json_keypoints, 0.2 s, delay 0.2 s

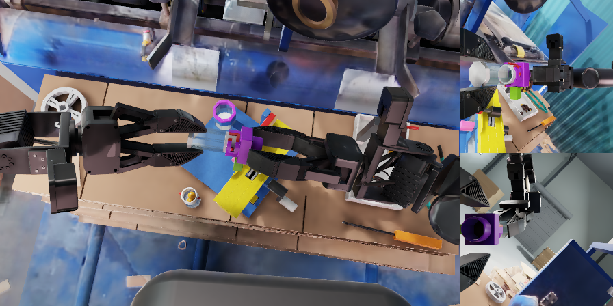R 311 16 194, 0 100 7, 71 5 -71, 62. L 308 102 202, 27 -90 -33, -71 5 -70, 32. Camera 148 24 773, 25 4 -97, 16 -99 0
{"right": {"points": [310.8, -103.9, 185.8, 281.9, 13.8, 223.1, 339.5, 17.9, 165.4]}, "left": {"points": [276.1, 210.2, 241.4, 289.9, 102.9, 183.4, 326.6, 100.4, 219.9]}}

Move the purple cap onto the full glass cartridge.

{"right": {"points": [310.8, -101.4, 186.7, 282.4, 16.3, 223.0, 338.3, 20.4, 167.2]}, "left": {"points": [276.0, 210.2, 241.3, 294.3, 102.5, 188.0, 322.0, 100.7, 215.2]}}
